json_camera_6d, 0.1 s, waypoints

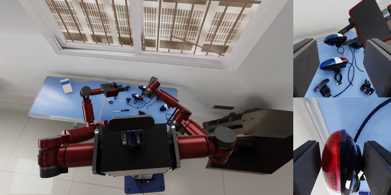R 13 -66 1391, -18 11 98, -32 93 -16, 41. L -186 -72 1271, 86 -17 47, 50 41 -77, 45. Camera 1267, -1 -47 -88
{"right": {"position": [0.013, -0.066, 1.391], "rotation": [0.928, 0.347, 0.137, -0.324, 0.932, -0.163], "gripper": 0.041}, "left": {"position": [-0.186, -0.072, 1.271], "rotation": [0.067, -0.898, -0.435, 0.498, 0.408, -0.765], "gripper": 0.045}}

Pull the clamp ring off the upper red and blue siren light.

{"right": {"position": [0.000, -0.074, 1.338], "rotation": [0.820, 0.553, 0.148, -0.517, 0.827, -0.222], "gripper": 0.000}, "left": {"position": [-0.171, -0.078, 1.283], "rotation": [0.025, -0.905, -0.426, 0.472, 0.386, -0.792], "gripper": 0.046}}
